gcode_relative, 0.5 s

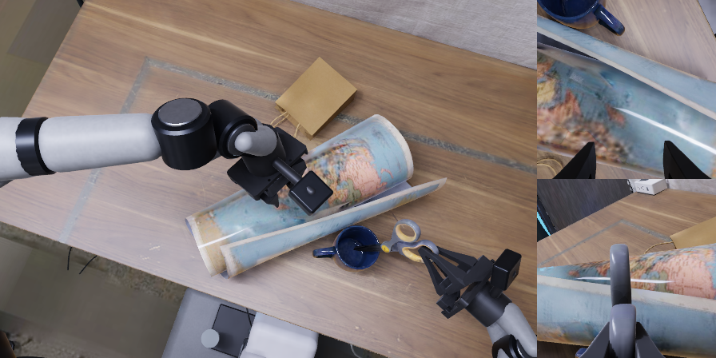R 339 -291 229, 49 86 -13, 81 -50 -31, 9. L 348 -40 287, -20 -34 -92, -88 48 2, 33. Camera 169 -71 966, 28 8 -96, 29 -96 0

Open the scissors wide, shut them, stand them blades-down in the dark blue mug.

T1 G91 G1 X-0.9 Y10.1 Z-32.8 A-0.1 B-0.1 C0.2 S0.0
T2 G91 G1 X0.0 Y0.0 Z0.0 A0.0 B0.0 C0.0 S34.2
